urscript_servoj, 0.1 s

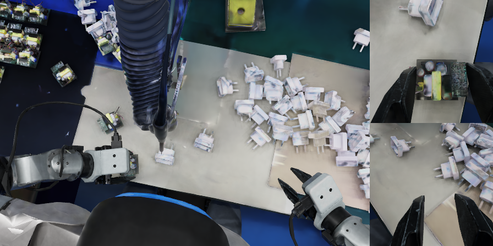R joints 45 -107 26 -18 56 -48 10, 162 -203 93, 54 60 -58, 74 -67 0, 28. L joints -21 98 -76 -35 -34 -3 -10, 122 126 17, 18 -63 -76, -96 -29 1, 47. Camera 100 -6 718, 20 4 -98, 21 -98 0
servoj([0.7876, -1.8612, 0.4518, -0.3114, 0.9732, -0.8306, 0.1764]) # right
rq_move(168) # right
servoj([-0.3665, 1.7022, -1.3270, -0.6059, -0.5917, -0.0608, -0.1726]) # left
rq_move(110) # left

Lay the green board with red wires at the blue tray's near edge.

rq_move(169) # right
servoj([-0.3665, 1.7022, -1.3266, -0.6059, -0.5886, -0.0608, -0.1726]) # left
rq_move(136) # left
